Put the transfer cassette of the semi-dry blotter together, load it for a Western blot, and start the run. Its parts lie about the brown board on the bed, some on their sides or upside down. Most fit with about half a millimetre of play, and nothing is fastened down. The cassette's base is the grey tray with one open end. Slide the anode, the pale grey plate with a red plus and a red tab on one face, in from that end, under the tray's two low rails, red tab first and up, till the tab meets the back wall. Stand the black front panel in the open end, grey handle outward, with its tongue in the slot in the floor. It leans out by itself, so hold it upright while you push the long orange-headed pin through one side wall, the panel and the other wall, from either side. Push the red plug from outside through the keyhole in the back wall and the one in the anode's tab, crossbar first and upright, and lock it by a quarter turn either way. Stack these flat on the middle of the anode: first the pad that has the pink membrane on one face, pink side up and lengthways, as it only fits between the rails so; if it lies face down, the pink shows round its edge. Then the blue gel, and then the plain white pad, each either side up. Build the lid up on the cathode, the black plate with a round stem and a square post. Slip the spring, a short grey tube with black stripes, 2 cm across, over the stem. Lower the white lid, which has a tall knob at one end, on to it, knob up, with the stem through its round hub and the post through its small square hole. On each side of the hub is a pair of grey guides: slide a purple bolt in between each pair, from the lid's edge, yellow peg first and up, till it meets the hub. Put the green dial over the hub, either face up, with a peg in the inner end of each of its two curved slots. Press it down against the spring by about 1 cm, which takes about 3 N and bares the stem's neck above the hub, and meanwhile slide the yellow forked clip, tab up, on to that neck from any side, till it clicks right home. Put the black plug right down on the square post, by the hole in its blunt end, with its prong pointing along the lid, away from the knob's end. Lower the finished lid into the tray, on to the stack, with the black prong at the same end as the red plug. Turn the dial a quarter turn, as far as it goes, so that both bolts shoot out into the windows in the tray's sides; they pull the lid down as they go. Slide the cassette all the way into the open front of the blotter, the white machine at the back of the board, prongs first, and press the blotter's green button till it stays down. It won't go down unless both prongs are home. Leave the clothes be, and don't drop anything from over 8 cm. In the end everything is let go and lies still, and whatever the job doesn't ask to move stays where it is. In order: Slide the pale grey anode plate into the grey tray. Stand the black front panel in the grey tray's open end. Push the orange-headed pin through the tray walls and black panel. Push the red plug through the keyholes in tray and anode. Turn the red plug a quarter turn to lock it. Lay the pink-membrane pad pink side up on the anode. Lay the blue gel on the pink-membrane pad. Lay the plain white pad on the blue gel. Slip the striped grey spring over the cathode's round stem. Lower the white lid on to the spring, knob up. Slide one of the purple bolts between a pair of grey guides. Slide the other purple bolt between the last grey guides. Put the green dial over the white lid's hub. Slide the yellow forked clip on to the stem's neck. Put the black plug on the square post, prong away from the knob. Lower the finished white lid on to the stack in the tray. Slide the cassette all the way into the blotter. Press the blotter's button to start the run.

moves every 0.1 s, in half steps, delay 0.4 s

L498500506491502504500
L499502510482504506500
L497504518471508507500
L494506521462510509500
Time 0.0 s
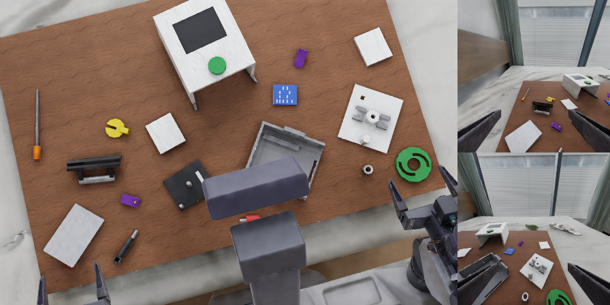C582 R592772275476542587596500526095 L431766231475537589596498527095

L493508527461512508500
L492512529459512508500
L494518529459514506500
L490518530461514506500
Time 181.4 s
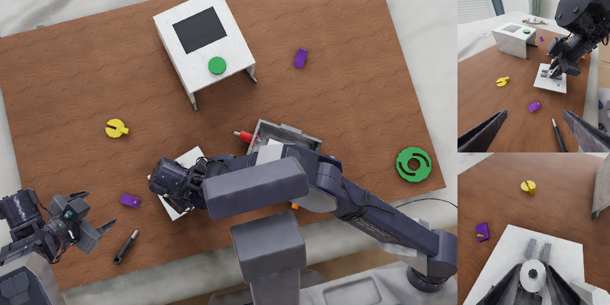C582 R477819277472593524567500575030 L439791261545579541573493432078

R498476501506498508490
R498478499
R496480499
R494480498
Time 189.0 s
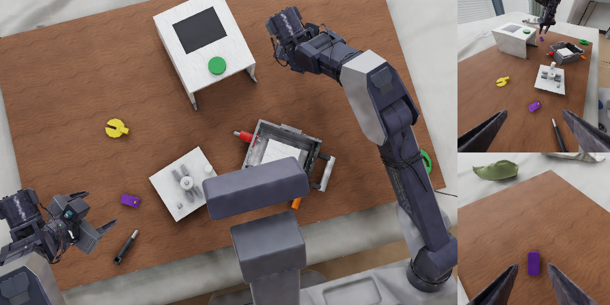C582 R545818351513593535594500466040 L439791261545579541573493432078

hold
R502514507
R503526511
R503530511500500500500
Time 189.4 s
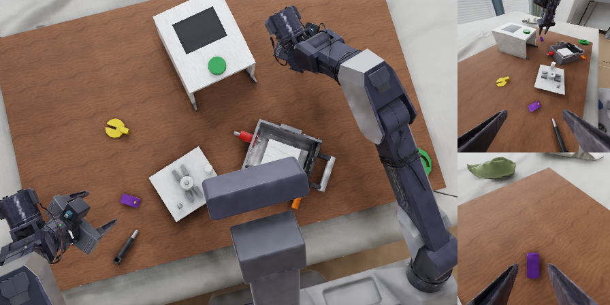C582 R546819351514593534594499465040 L439791261545579541573493432078

R504526509
R502520509
R502518507
R502516507502498501500
R503514505
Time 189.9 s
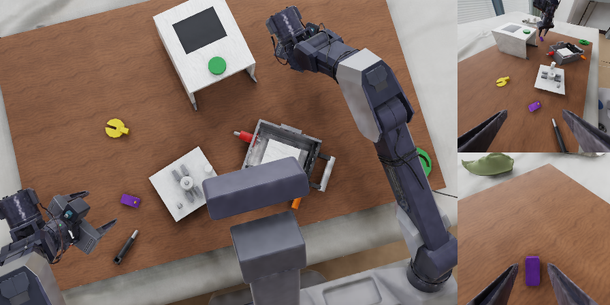C582 R547823353514593534594499465040 L439791261545579541573493432078

R503514503
R503516503
R501512502
R499508502
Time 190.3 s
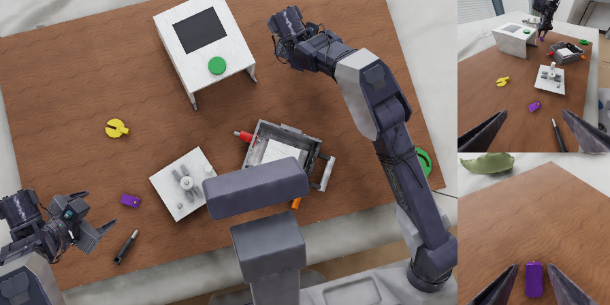C582 R547825354513593536594500465040 L439791261545579541573493432078

hold
hold
hold
R500500500500500500460
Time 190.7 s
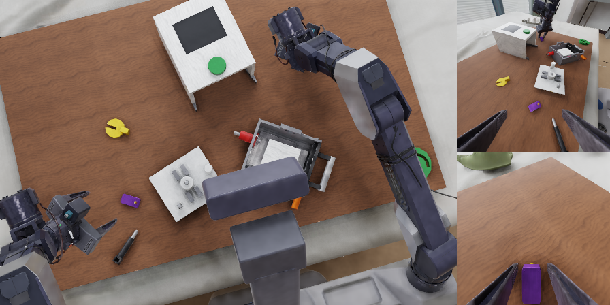C582 R547828354514593535594499465040 L439791261545579541573493432078

R500500500500500500460
R500500500500500500475
R500500500500500500479
R500500500500500500479
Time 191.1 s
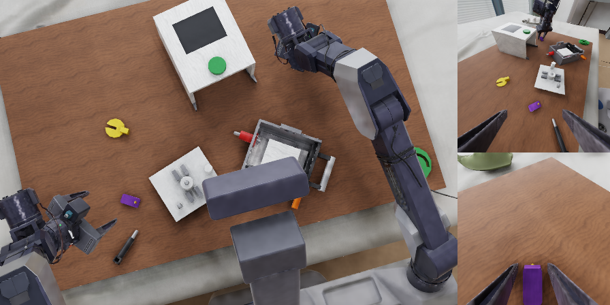C582 R547828355514593535594500465033 L439791261545579541573493432078

R500500500500500500479
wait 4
R498480499 L502500501496496493500
R496458499499500502490 L504500501490492485500
R494456498500498516490 L509500506483488477500
R490460499499494529490 L513498512481486472500
R490464489497494532490 L521498516479486470462
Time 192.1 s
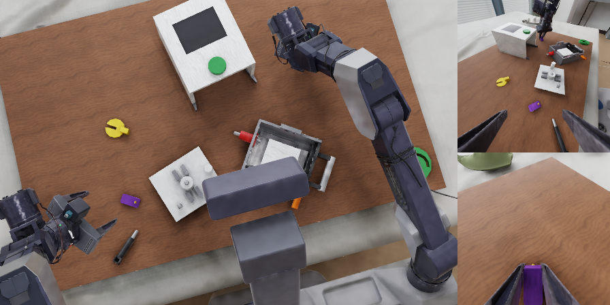C582 R547828354514593535594499465022 L439791261547579541573492432078

R486462484497496534490 L526496519479486470462
R474454474496494536490 L535496524479488470476
R467450470496494536490 L540494529479488470495
R460450464495496536490 L544494530481488470500
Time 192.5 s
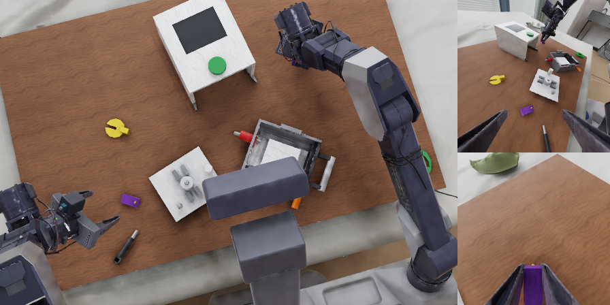C582 R545821353497595532594514469022 L441790263556574537576470443065

R457452461495494534490 L544492530483490471500
R470464473498496522490 L531496523489494480500
R467466470498496522490 L533496525488494482500
R457462461497496528490 L542492530485490477500
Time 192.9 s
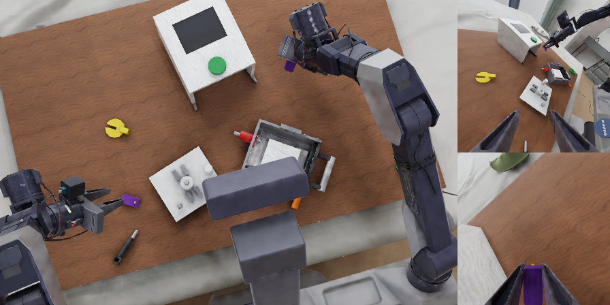C582 R538815348474592528590534472022 L447789267566567534574449456041

R462468465496496524490 L536492526491494481500
R462464465498494524490 L537494524491496481500
R457462459497494528490 L542492530487492478500
R461466460496496522490 L538494527489494480500
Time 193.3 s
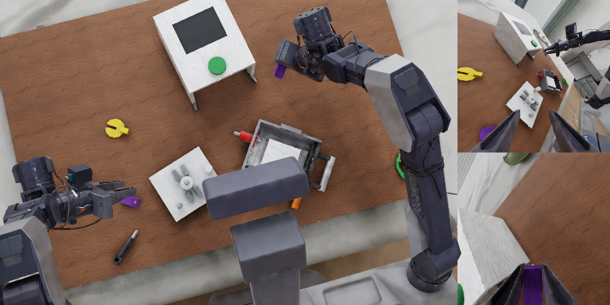C582 R531808342456586524583550473022 L454787273574559532567434468041

R460466462498496522490 L541494525489494480500
R453462458497494528490 L546494529485490477500
R461470460496494524490 L541496524488494482500
R458470462495494526490 L542498522487494480500
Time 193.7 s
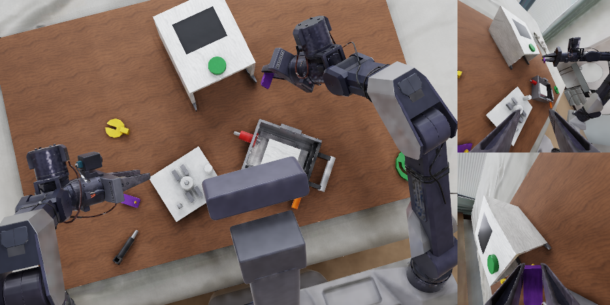C582 R523802334441578520574563474022 L461785278580551533559422478041

R454466456494494529490 L546494529484490475500
R464474463496494522490 L538496521491494481500
R465474462498494524490 L542498522489494480500
R456470457495494534490 L548496529482488474500
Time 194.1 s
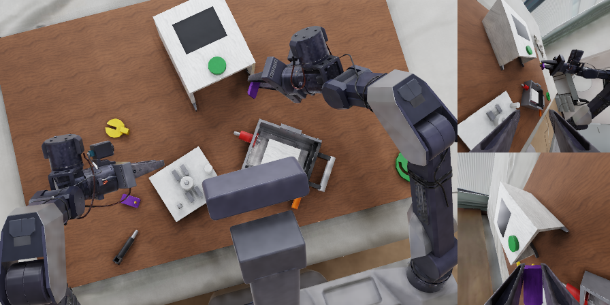C582 R515796327427567516562574475022 L469784284584543534549413490041

R470482465494494521490 L537502518490494483500
R475486470495494519490 L534506513490496485500
R471482469495494526490 L534500520483490479500
R474490472496494522490 L531500517488494482500
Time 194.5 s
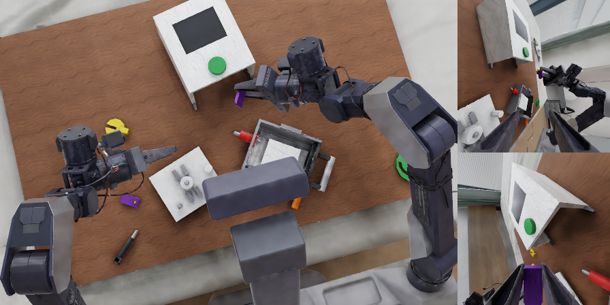C582 R505789319413548511544586475022 L477781291587530538531405504041

R481496476495494519490 L528504512490494485500
R484494481495496519490 L525502513488492482500
R484496481495496517490 L527504509490494485500
R488500482496496514490 L519506507490496489500
